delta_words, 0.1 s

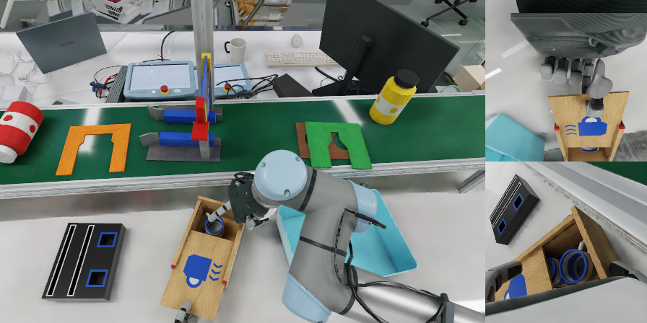R -11 703 320, -78 63 -3, 47 61 64, 100, tips -28 59 215, -29 181 214, -33 93 138, -54 91 136, -77 93 132. L -88 752 94, 24 -8 97, 4 100 8, 3, tips 4 119 189, 7 138 192, 21 107 130, 41 110 127, 63 116 119. Camera 825, 4 83 56, 100 -5 0

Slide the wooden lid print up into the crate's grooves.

R right 0 open 6t500500500i500500500m500500500r500500500 L right 5 away 15 tipaway 0 close 3t500500500i500500500m500500500l500500500
